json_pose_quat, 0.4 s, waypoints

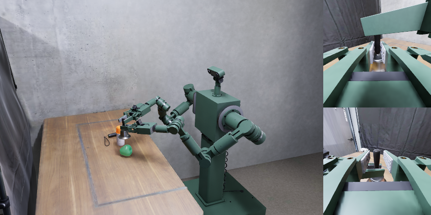R 734 39 230, 84 53 -14, 53 -85 0, 35. L 733 37 187, 68 -72 -14, -73 -69 0, 14. Base. Camera 1089 1631 906, -34 -88 -34, -93 36 0
{"right": {"position": [0.734, 0.039, 0.230], "rotation": [0.184, -0.725, -0.209, -0.630], "gripper": 0.035}, "left": {"position": [0.733, 0.037, 0.187], "rotation": [0.261, 0.694, -0.298, 0.601], "gripper": 0.014}, "base": [0.000, 0.000, 0.000]}

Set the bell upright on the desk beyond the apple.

{"right": {"position": [0.716, 0.028, 0.231], "rotation": [0.182, -0.726, -0.210, -0.629], "gripper": 0.044}, "left": {"gripper": 0.000}}
